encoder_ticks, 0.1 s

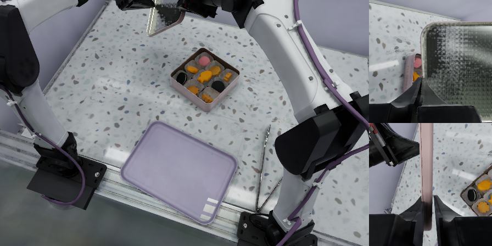R joints 41 113 124 -39 -5 35, 394 83 331, 60 64 -48, 35 -75 -56, 12. L joints 5 102 83 -12 42 -27, 478 214 241, 69 -62 -38, -22 -68 70, 2. Camera -94 -78 718, 43 14 -89, 31 -95 0
2510,3338,3454,1603,1993,2450,12,2103,3211,2993,1913,2530,1739,2

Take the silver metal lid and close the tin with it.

2508,3334,3448,1611,1986,2450,0,2103,3214,2994,1917,2535,1737,24
